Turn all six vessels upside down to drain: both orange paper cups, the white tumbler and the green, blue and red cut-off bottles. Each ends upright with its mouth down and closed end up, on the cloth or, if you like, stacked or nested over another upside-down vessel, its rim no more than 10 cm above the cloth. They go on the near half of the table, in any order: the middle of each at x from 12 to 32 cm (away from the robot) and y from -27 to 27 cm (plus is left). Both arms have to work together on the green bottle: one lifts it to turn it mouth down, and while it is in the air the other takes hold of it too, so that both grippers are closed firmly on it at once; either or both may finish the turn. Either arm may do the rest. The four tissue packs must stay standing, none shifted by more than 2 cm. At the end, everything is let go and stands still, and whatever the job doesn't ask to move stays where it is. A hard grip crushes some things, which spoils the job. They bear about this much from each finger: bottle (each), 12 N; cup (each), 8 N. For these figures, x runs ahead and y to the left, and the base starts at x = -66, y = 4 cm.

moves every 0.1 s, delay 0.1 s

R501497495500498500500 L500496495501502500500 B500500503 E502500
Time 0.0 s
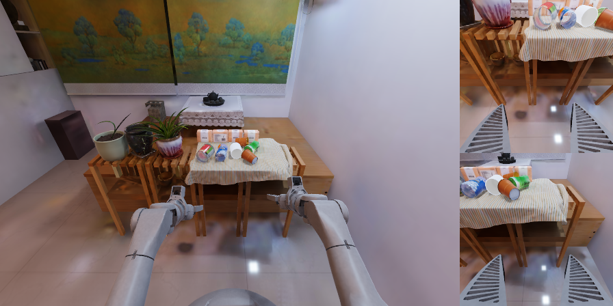C530 R567653413500562579600500501119e557598265 L457663404502567574600497500118e443599260 E500530

R503493491501496500500 L500491490501504500500
R508485478501491500500 L500481478502509499500
R512479467502487501500 L500473467503513499500
R519474460502484500500 L495468458504515500500
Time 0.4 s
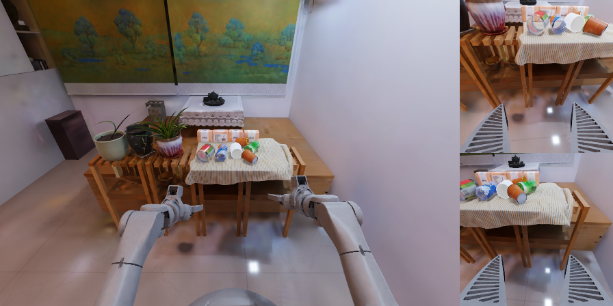C530 R567647408491559580599501511119e564600260 L457656399510564576599495491118e437599253 E500530

R519473455502482499500 L496465453505517500500
R520471454503481499500 L496464451505518500500
R517470455503481499500 L498463451505519500500
R516469455503481499500 L499462452505519500500
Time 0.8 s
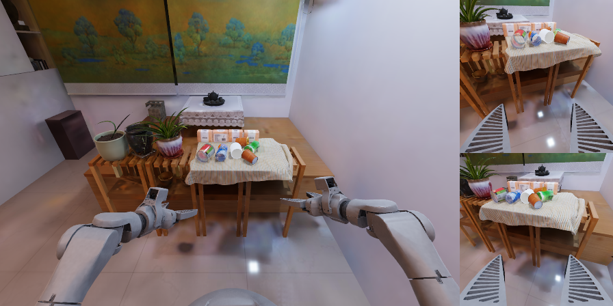C530 R574634391469556577593502536119e586599247 L456640381529558576594495467118e421593236 E500530

R514469455503480499500 L500462452505519500500
R513474459502482499500 L501466455504518500500
R512477463502485500500 L502470458504516500500
R509485474501490500500 L503480471503511500500
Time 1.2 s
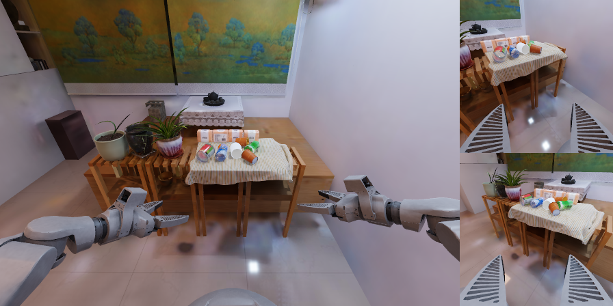C530 R580620375449552569581500559119e602592238 L455624363548552570583498444118e408582221 E500530

R506492484501493499500 L503489481501507500500
R503496492501496500500 L502494491501504500500
R502499497 L502498497
L502500498
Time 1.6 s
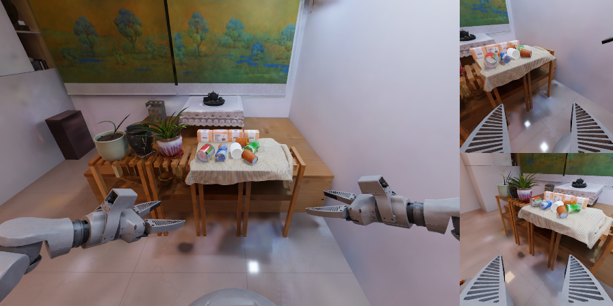C530 R582617369444551565575499566119e607589236 L455619357554551567578500437118e405577216 E500530

hold
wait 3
B505500500
B510500500
B515501500
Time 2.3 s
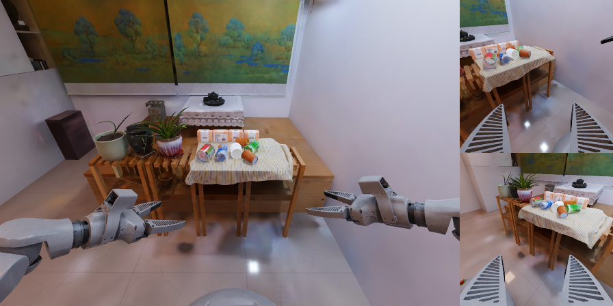C530 R582617369444551565575499566119e607589236 L456619357554551567578500437118e405577216 E500530

B519501500
B521501500
B521501500
B522501500
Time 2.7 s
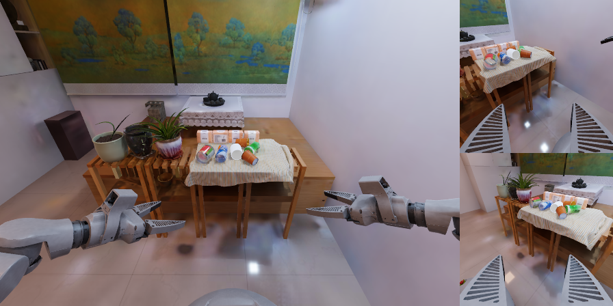C531 R581623372444551565575499566119e606595239 L455625360555551567577500437118e404583220 E500530

B522501500
B522501500
B522501500
B522502500
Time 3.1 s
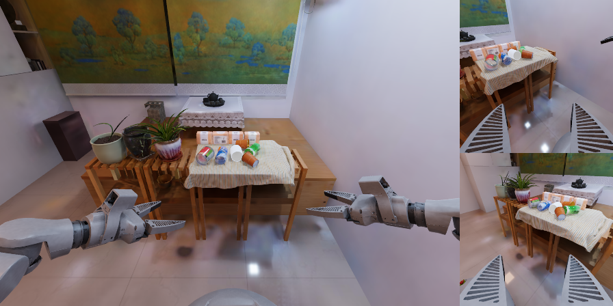C531 R577622371443551564574499567119e604595237 L451625357554551567578500438118e402583216 E500530

B522502500
B522502500
B522502500
B522502499
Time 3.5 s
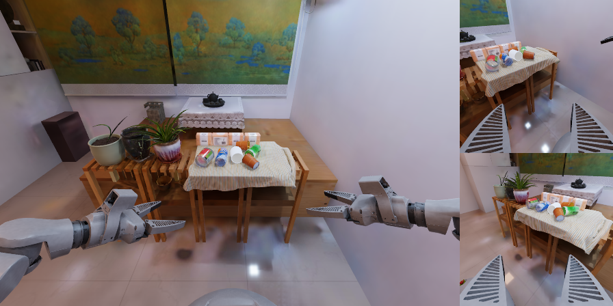C530 R580620372443551565575499567119e606592239 L454622359554551567578500437118e404580218 E500530

B522502499
B522502500
B522502500
B522502500
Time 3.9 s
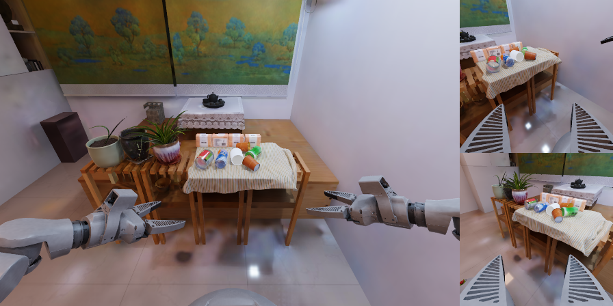C530 R580620371444551565575499566119e604592237 L453622359555551567577500437118e403580218 E500530

B522502500
B522502500
B522502500
B522502500
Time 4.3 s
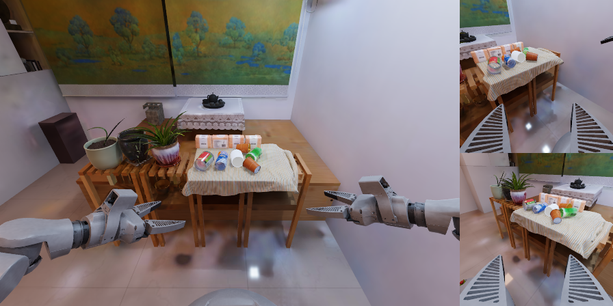C531 R580622366443551565575499566119e606594233 L454624354554551567578500437118e404582213 E500530

B522502499
B522502499
B522502500
B522502500
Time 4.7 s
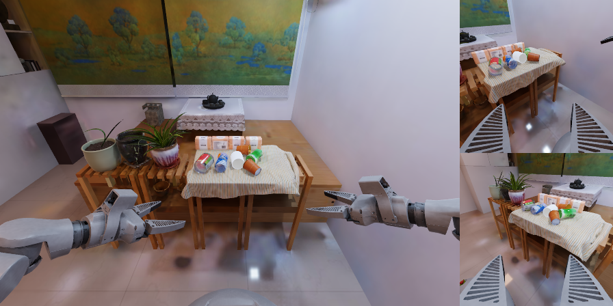C531 R577625372443551565575499566119e603597238 L451627359554551567578500437118e401585218 E500530

B522502500
B522502500
B522502500
B522503500
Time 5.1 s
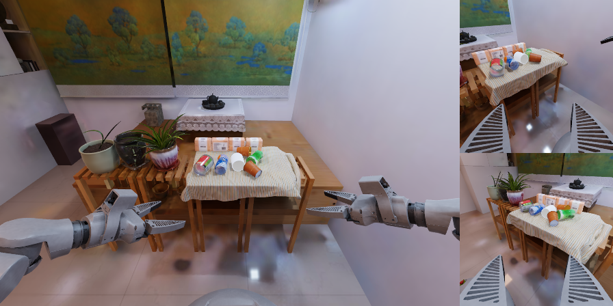C531 R579620370443551565575499566119e604592236 L453622358554551567578500437118e402580217 E500530

B521503499
B521503499
B522502500
B522502500
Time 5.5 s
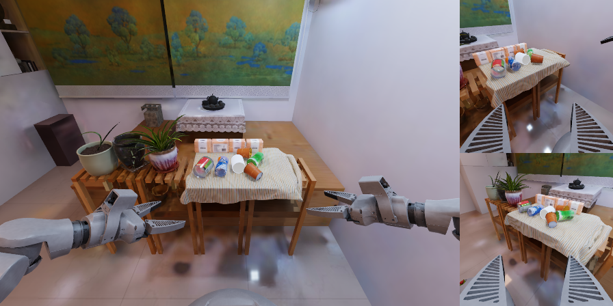C531 R581625370443551565575499566119e606597237 L454627358554551567578500437118e404585217 E500530

B522502499
B522502499
B522502499
B522502499
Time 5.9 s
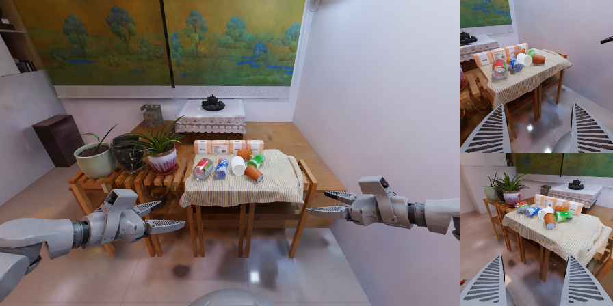C531 R580619367444551565575499566119e604591233 L453621355555551567577500437118e402579215 E500530

B522502499
B522502499
B522502500
B522502500
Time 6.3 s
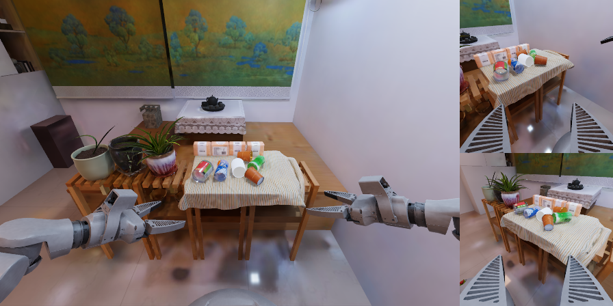C531 R580623371443551565575499566119e606596237 L454626358554551567578500437118e404584217 E500530

B522502499
B522502499
B522502499
B522502499
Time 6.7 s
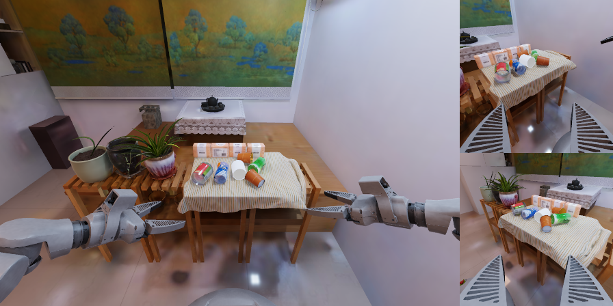C531 R578619373444551565575499566119e603591240 L452621361554551567578500437118e402579220 E500530

B522502499
B522502499
B522503499
B522503499
